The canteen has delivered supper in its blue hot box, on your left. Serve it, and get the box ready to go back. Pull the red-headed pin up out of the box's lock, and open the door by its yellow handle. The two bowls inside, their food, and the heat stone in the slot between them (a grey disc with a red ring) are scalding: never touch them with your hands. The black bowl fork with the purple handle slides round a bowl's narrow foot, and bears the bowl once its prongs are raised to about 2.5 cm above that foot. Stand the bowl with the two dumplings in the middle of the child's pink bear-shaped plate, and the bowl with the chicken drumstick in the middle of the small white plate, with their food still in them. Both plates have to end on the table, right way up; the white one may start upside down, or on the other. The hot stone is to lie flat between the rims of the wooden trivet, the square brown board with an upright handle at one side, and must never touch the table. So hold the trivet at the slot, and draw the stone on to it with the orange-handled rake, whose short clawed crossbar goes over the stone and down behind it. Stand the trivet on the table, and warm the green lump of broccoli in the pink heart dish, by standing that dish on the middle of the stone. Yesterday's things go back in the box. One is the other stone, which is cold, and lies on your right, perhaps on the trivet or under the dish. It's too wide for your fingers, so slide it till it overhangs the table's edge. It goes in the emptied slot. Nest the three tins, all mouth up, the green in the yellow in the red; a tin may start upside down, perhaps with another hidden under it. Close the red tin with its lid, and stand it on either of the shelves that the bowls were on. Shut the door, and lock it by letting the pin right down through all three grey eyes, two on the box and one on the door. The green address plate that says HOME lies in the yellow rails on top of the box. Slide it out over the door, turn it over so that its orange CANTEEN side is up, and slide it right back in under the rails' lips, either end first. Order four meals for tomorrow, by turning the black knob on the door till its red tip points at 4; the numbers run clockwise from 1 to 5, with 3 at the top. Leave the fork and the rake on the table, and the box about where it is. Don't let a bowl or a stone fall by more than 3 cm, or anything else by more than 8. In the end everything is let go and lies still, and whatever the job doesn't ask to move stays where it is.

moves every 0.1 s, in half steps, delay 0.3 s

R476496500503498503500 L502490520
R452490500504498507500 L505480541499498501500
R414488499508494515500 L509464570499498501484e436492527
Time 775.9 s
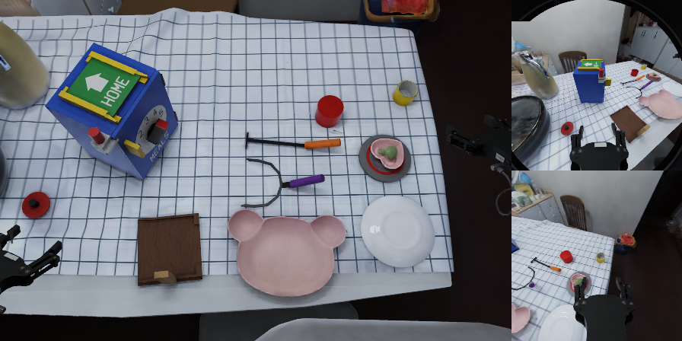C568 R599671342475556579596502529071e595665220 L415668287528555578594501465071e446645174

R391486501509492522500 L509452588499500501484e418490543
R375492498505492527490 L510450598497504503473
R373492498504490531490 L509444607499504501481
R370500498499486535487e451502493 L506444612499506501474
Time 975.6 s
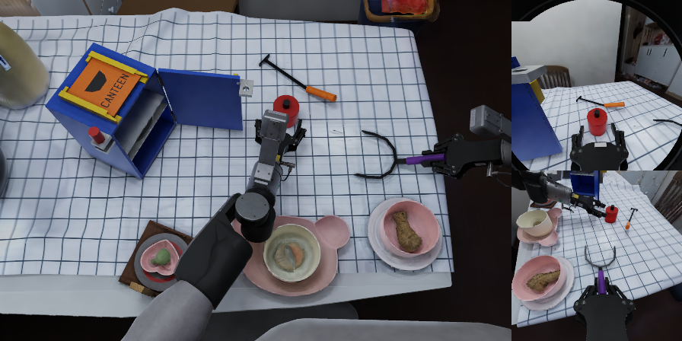C568 R589701338427566518524501597016e634630252 L517704362522533592597500477068e460664237

hold
R499512501501500501504 L506506516
R497524500 L511514533
R499526499 L512512538
R500522497 L509512535
R501512499 L507508526
R500506500 L504506520
L502504511499500499494e497494518
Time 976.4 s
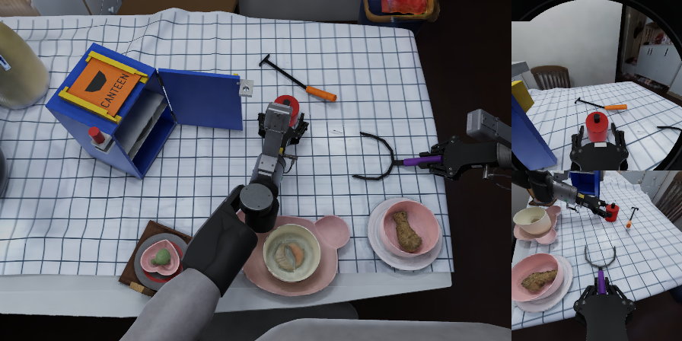C568 R589705338426565518523500597016e633631253 L519706368522533592597500477068e463663242

Re504490504 L500502506499500499494e492496512
Re505490503 L499500501501500501489
R506502498 L497502500500500500489
R506502498 L499502499500500500489
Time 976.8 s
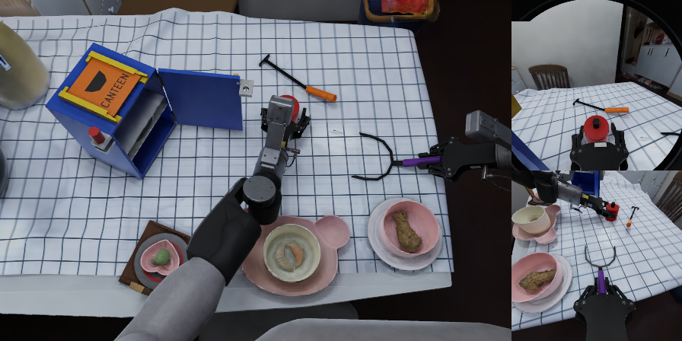C568 R588706338426565518524500597016e632631253 L520707371522533592597499477066e465662246

R506504498 L499502499499500501489
R504502499 L499502499499500501494
R503502497 L499502499500500500494
R503504497 L499502499500500500494
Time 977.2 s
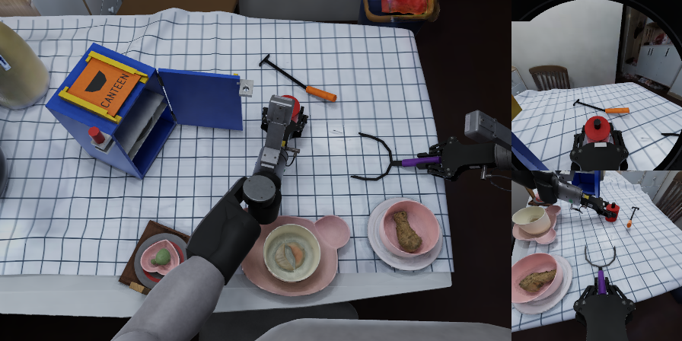C568 R588706338426565518523500597016e633630254 L520707371522533592597500477058e464662246

R504502499 L497502500500500500504
R503502497
R503504497
R503502497
R503502497
R503504497
R501504499
R501502499
R503502497
R503502497
R501504499
R501504499
R503502497
R503502497
R501504499500500500516 L500476500
R501504499500500500516 L500450500
R501502499500500500512 L501440499
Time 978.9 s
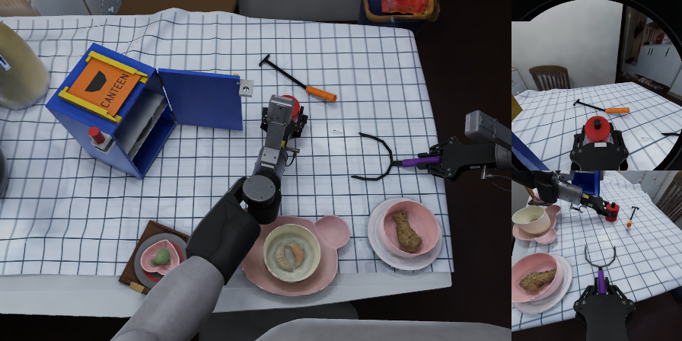C568 R589706338426565518523500597016e633630253 L520707371522533592597500477058e464662246

L503444497
L491466478
L485478462501498499500
R517482495e516478497 L469484442501496499500
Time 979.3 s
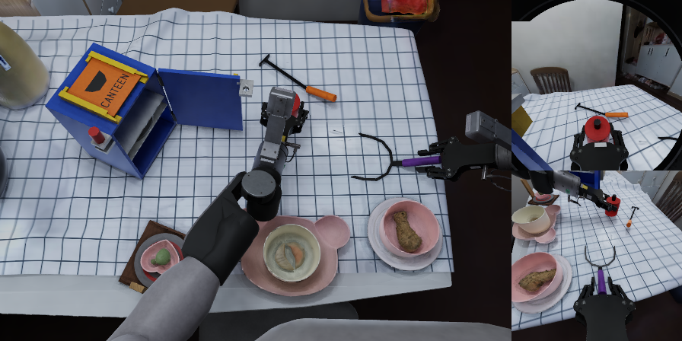C568 R589706338426565518523499597031e633630254 L519700371521534592597501477058e461662244

R532462491e525466489 L460480428501494499500
R539456495 L443482427500492500500
R526462499 L436482431501492499500
R490476506501504501500 L422484449501490499500
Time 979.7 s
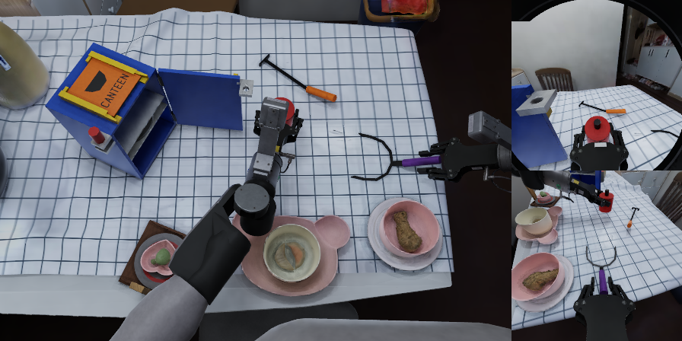C568 R590704337426564518523500597031e634629253 L515696362519534592598500479058e455664236

R462488515 L414488461500488497500
R428496518502504506494 L408490480501482499500
R406496527504506507494 L405494493501478501500
R388494527502506509490 L408500504500472500500e513504475
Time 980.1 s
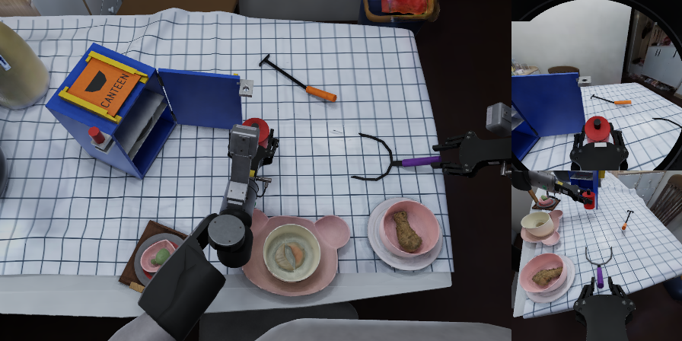C568 R592698338426565519525500597031e637625251 L500694349513534593599500486058e446663223

R382492530502506509493 L407504513501468499500e529510485
R378492531502506509490 L420512515501464499500
R378492531502506509493 L431514516501462499500
R378490531504506510491 L450512513501464499500
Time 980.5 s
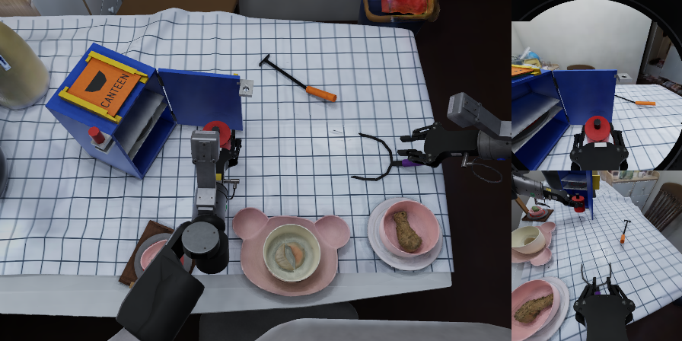C568 R574697344425561525531499595022e634628253 L480694348497534594600501503058e444662217

R379490532505506509494 L455510510501464499500
R379490532505506509495 L466510506501466499500
R376488532504506510500e435544529 L471510504501466499500
R379490532502506509495e426542528 L480508502501472499500
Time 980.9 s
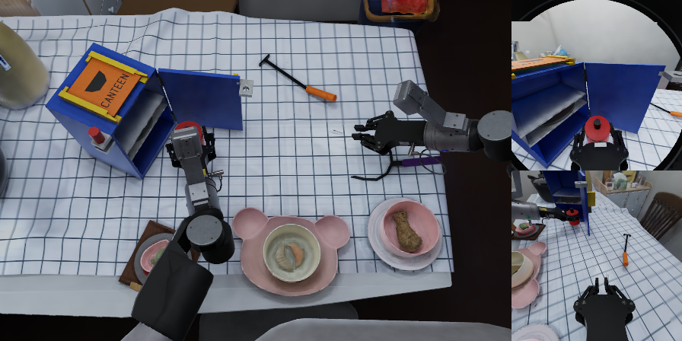C568 R550696351423556531536499593011e626635258 L466698350471534589595501530058e452665219

R380492534502508511495 L490504501501480499500
R380492534502508509500 L493500501503486500500
R380490534504508507500 L497498503503490500500
R391490530504506507500 L500496503e486498518
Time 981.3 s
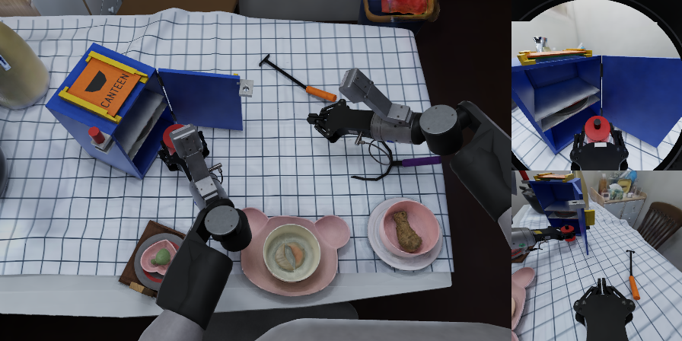C568 R529694357422552535540498591002e615642264 L460701349454534582587501549058e461666223

R403494527501504507500 L501492504e476498516
R429494523501504504504 L501488507
R448492517501504504500e451508508 L502492506
R468496512e467508502 L503494503
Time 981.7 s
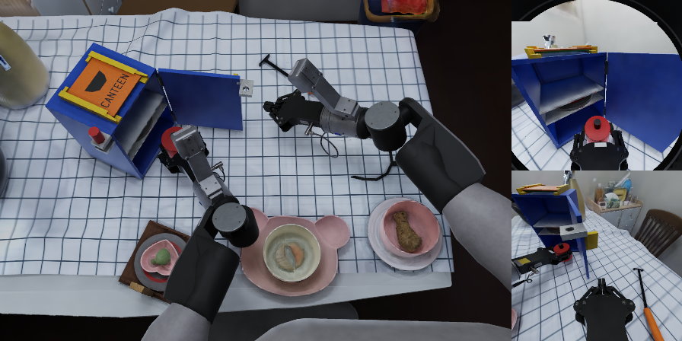C568 R506694364421546541546499589000e599646270 L459703349448535578583500556058e463666226

R476498506 L503494503
R490502504 L503494503e488498508
R497498503 L501494501e488498508
L501490504
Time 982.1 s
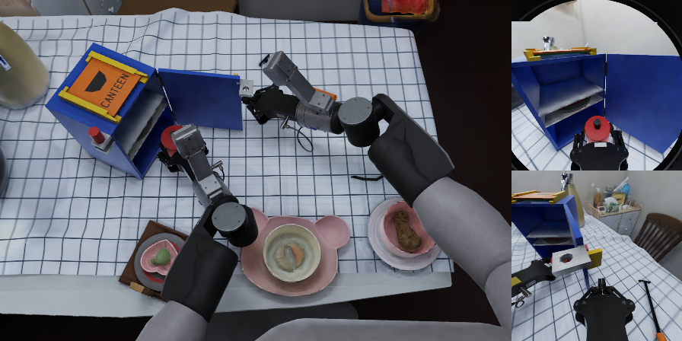C568 R494693368421544543548500588000e589647273 L459702349448534578583501555058e461666227

L501492504
L503492503
L503492503
L503492503
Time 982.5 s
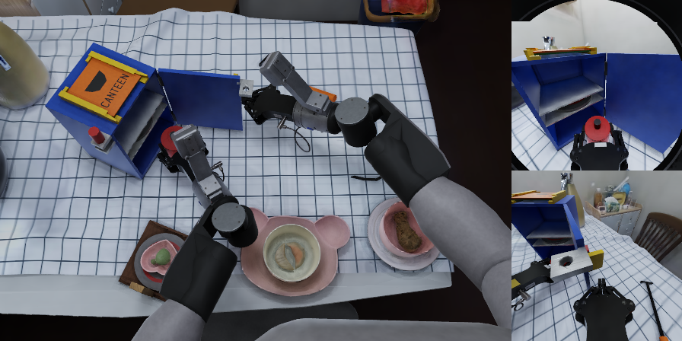C568 R493693368421544543548500588000e588647273 L459702349448534578583501555058e460666227

L503492503
L503492503
L501494504
L500496503
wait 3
L485498510
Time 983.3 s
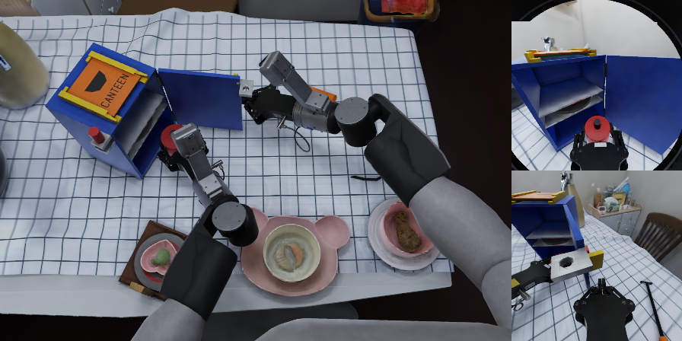C568 R493693368421544543548500588000e588647273 L459702349448534578583501555058e459666228

L468498521
L453498523
L452500521
L453502520
L455502519
L459502517
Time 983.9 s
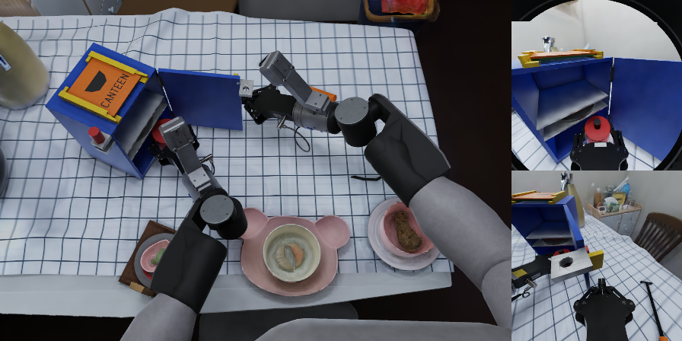C568 R493693368421544543548500588000e588647273 L453701353448533579583500555058e457665229

L464502516
L477506510
L488512505
L496510501
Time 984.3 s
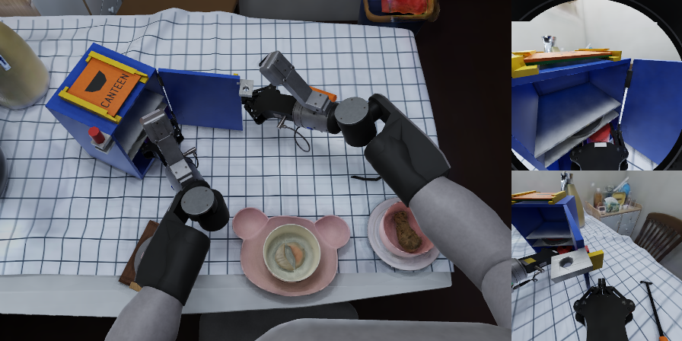C568 R493693368421544543548500588000e588647273 L445701357448533579583500555058e454665231

hold
hold
hold
L500502500499500499514
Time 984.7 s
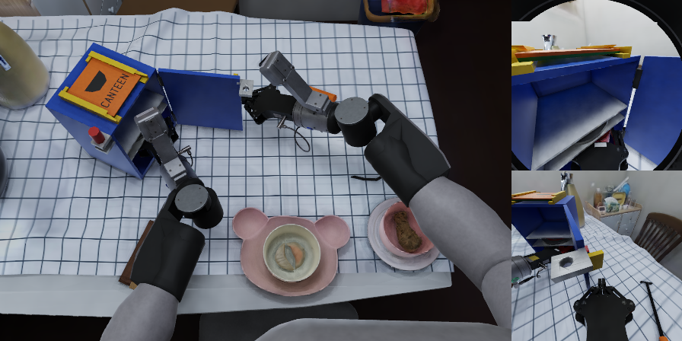C568 R493693368421544543548500588000e588647273 L443703358448533578583500555058e453664232

L500502500499500499513
L500500500499500499510
hold
hold
